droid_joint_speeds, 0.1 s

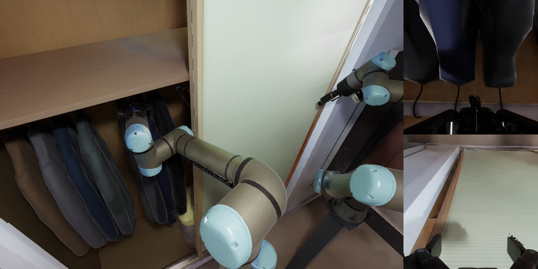R joints 45 -127 111 -95 -70 -41, 372 -357 1418, 47 1 -88, -1 100 0, 88. L joints 106 -84 100 -182 -115 7, 647 506 1524, 96 -16 -23, 17 99 0, 0. Camera -155 615 2063, 64 -34 -69, -47 -88 0

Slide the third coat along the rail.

[0.00, 0.00, 0.00, 0.00, 0.00, 0.00, 0.00, -0.03, 0.14, -0.10, -0.05, -0.02, -0.04, 1.00]
